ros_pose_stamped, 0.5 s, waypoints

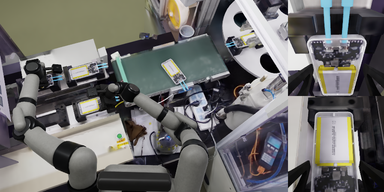R 395 195 225, -21 60 -77, 94 33 0, 78. L 500 489 228, -5 14 -99, -94 -34 0, 78. Camera -49 -10 1336, 40 -1 -92, 2 -100 2
right_pose: {position: {x: 0.3953, y: 0.1952, z: 0.2253}, orientation: {x: -0.545, y: -0.767, z: -0.195, w: 0.275}}
right_gripper: {position: 0.0782}
left_pose: {position: {x: 0.4999, y: 0.4893, z: 0.2277}, orientation: {x: -0.817, y: 0.572, z: 0.062, w: 0.043}}
left_gripper: {position: 0.0783}

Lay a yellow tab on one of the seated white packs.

right_pose: {position: {x: 0.4287, y: 0.1256, z: 0.2613}, orientation: {x: -0.633, y: -0.691, z: -0.242, w: 0.252}}
right_gripper: {position: 0.0790}
left_pose: {position: {x: 0.4629, y: 0.4069, z: 0.2636}, orientation: {x: -0.712, y: 0.696, z: 0.090, w: 0.033}}
left_gripper: {position: 0.0796}
